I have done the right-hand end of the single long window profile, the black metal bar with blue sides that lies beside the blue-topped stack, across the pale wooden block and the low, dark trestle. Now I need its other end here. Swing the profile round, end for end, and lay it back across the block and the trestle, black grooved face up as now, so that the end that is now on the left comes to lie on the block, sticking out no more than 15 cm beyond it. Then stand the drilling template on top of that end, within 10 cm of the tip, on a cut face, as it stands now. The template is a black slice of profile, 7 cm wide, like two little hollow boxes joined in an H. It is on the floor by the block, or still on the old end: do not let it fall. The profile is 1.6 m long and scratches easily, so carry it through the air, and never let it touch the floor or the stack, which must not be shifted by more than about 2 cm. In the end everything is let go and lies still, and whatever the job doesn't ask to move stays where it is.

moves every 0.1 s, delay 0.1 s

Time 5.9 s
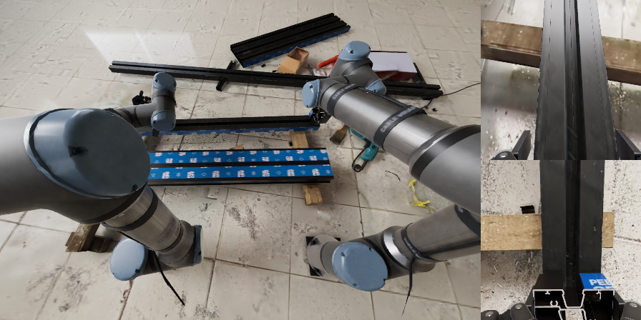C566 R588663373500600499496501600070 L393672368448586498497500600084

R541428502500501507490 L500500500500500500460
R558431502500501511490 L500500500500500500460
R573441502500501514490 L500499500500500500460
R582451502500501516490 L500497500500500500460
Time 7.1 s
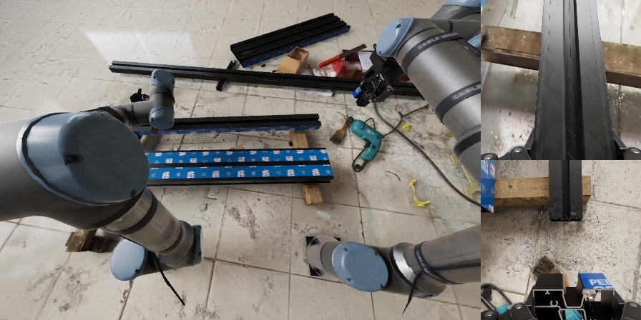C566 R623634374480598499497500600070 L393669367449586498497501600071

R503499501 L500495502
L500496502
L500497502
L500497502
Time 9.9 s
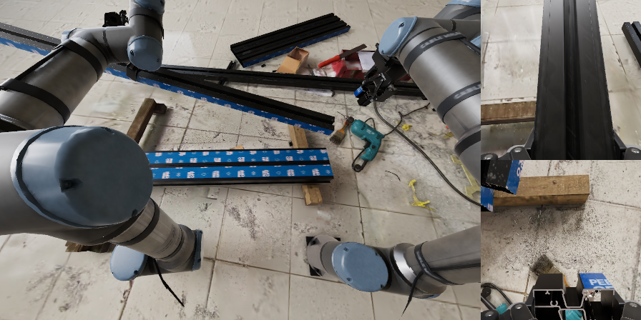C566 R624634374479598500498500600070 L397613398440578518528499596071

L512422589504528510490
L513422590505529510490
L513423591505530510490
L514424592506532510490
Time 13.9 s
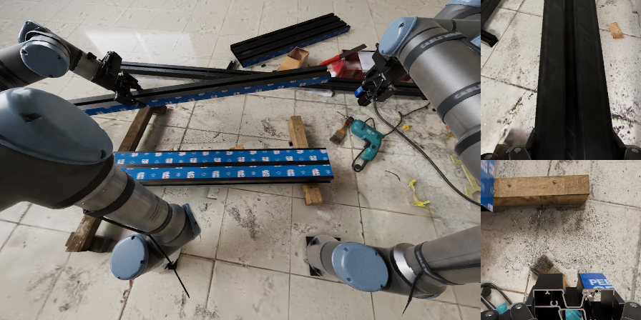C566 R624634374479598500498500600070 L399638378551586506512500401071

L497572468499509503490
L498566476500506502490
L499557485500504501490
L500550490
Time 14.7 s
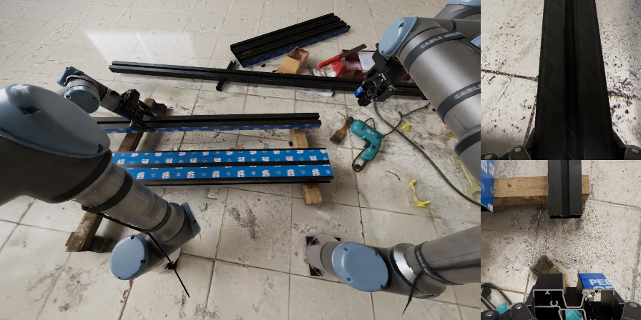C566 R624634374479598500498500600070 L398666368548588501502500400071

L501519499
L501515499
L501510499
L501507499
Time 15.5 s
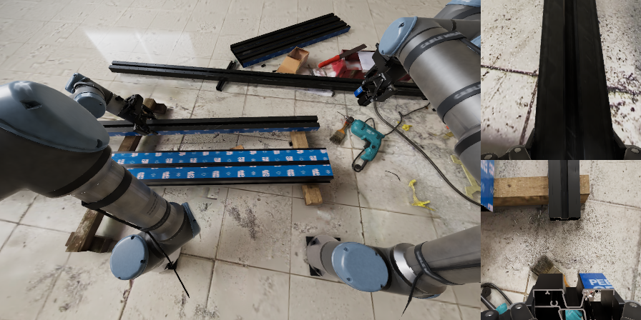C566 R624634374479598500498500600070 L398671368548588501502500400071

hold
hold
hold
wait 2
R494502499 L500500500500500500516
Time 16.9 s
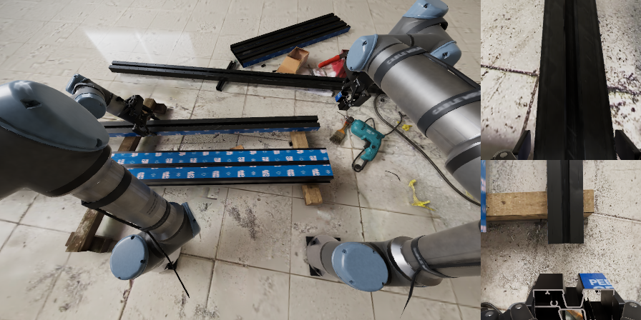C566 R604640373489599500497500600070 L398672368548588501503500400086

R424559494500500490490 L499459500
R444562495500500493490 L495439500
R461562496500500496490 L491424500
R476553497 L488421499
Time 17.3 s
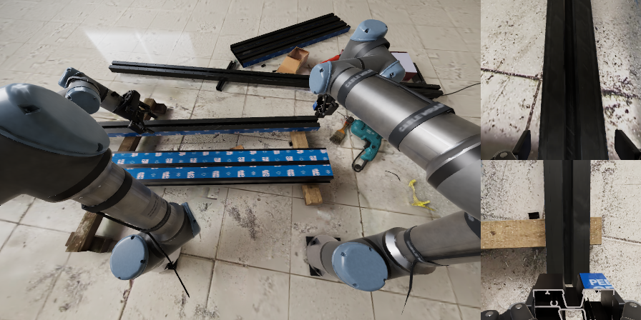C566 R586652372498600500498500600070 L397664368548588501503500400086

R487543498 L486422499
R493533499 L488437499
R497526499 L490450499
R499518499 L493467499
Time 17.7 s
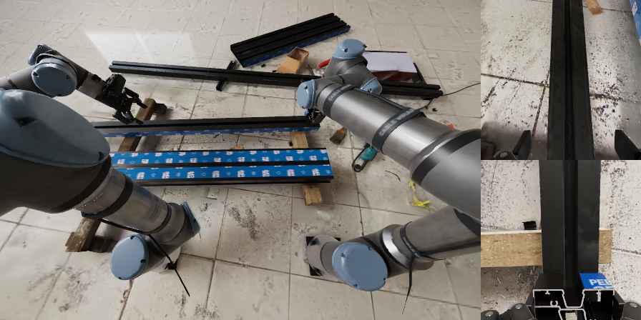C566 R582663372500600500498500600070 L394647368548588501503500400086

R500512499 L496479500
R500508499 L498488500
R500505499 L499493500
R500504499 L500496500
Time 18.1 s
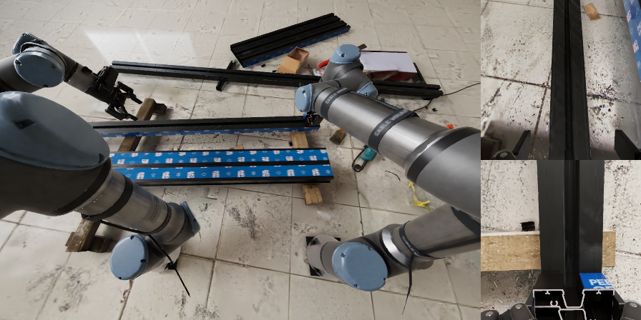C566 R581666372500600500498500600070 L393641368548588501503500400086

R500502499 L500497500
L500498500
hold
hold
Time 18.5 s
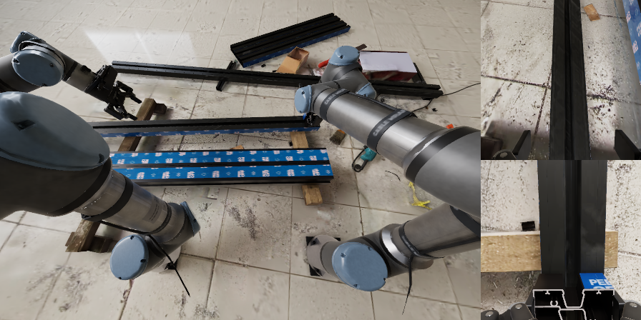C566 R581667372500600499497501600070 L393640368548588501503500400086

R500499500500500500517
R500499500500500500517
R500499500500500500517
R500500500500500500517
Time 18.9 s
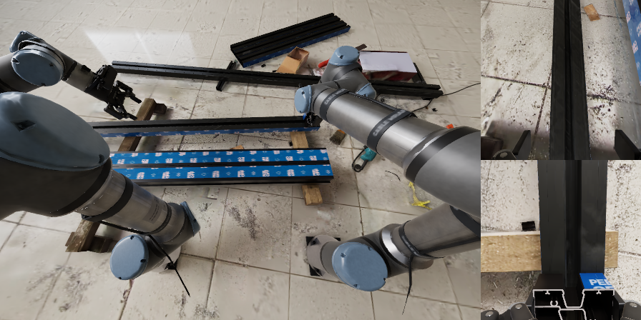C566 R581667372500600499497501600070 L393640368548588501503500400086

R500495500500500500517
R500491501
R500478501
R500466501
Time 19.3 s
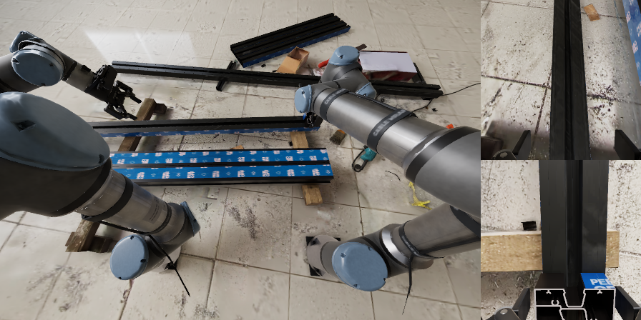C566 R581666372500600499497501600087 L393640368548588501503500400086

R500449501
R500436501
R500433501
R500434501
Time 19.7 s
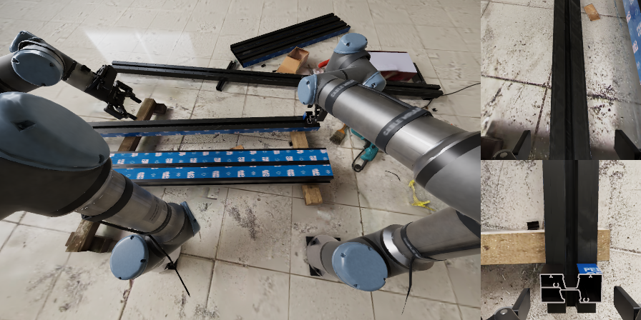C566 R581656372500600499497501600087 L393640368548588501503500400086

R500446500
R500457500
R500472500
R500483500
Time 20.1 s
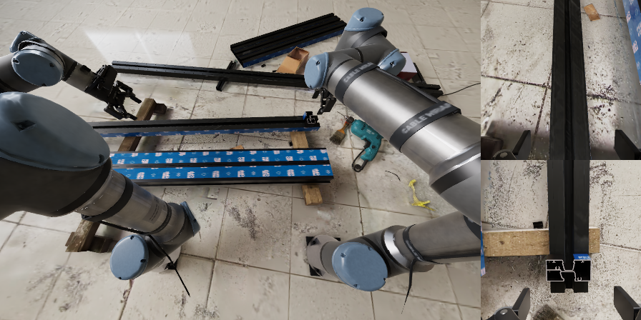C566 R581643372500600499497501600087 L393640368548588501503500400086

R500490500
R500494501
R500496501
R500498501
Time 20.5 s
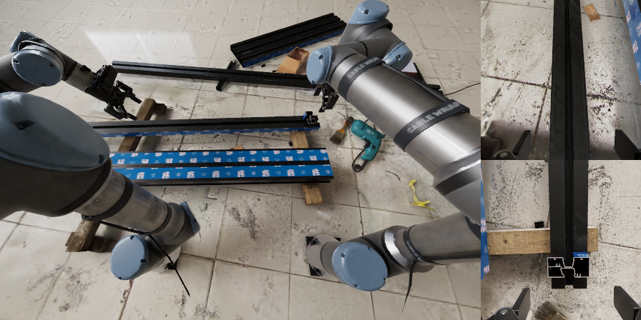C566 R581640372500600499497501600087 L393640368548588501503500400086

hold
hold
hold
hold
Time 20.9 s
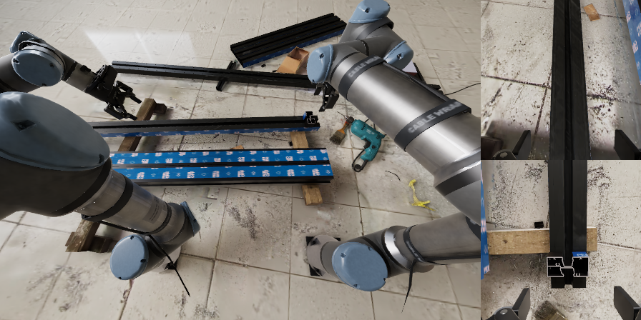C566 R581639372500600499497501600087 L393640368548588501503500400086

hold
hold
hold
hold
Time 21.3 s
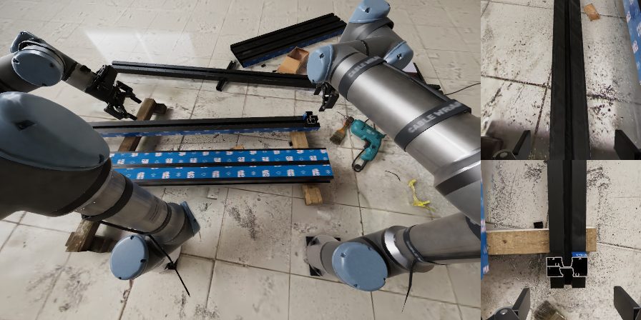C566 R581639372500600500497500600087 L393640368548588501503500400086

hold
hold
hold
hold
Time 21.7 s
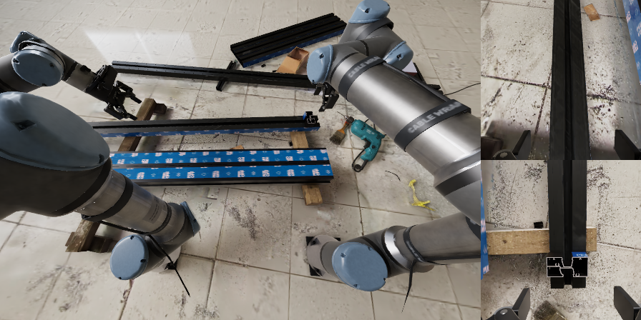C566 R581639372500600500497500600087 L393640368548588501503500400086

hold
hold
hold
hold
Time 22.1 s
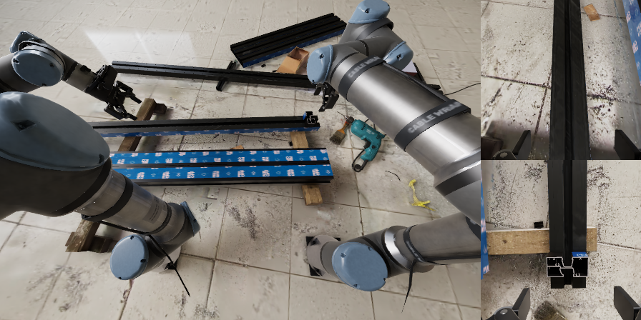C566 R581639372500600499497501600087 L393640368548588501503500400086

done
